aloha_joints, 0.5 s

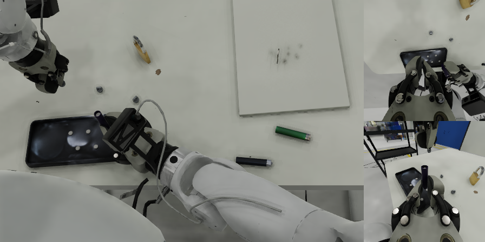R joints -60 -69 11 -69 -56 -4 -30, 388 111 67, 47 88 0, 88 -47 0, 12. L joints 19 -46 -7 -93 2 50 -66, 450 199 122, 14 -3 -99, 4 -100 3, 2. Camera 3 -215 860, 44 21 -87, 12 -98 -17
[0.330, -0.798, -0.129, -1.631, 0.027, 0.876, -1.150, 0.02, -1.039, -1.205, 0.185, -1.200, -0.978, -0.065, -0.518, 0.09]

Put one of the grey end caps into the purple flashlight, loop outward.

[0.334, -0.676, -0.095, -1.979, 0.137, 0.763, -1.042, 0.00, -1.039, -1.205, 0.185, -1.200, -0.978, -0.065, -0.518, 0.00]
